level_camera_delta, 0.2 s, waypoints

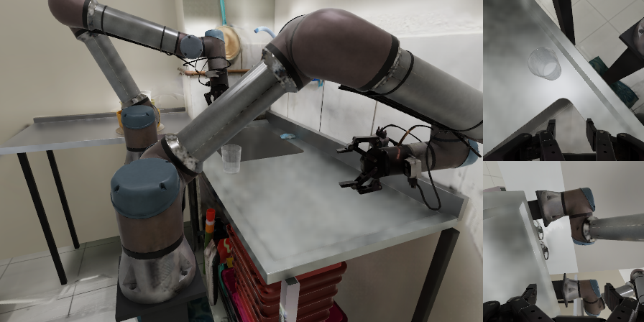R 254 291 657, -98 18 7, -17 -98 14, 88. L -78 247 1114, 10 97 -20, -95 15 27, 44. Camera 442, 0 38 92, 100 0 0

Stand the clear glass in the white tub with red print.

R500500500 L530534419513551501500
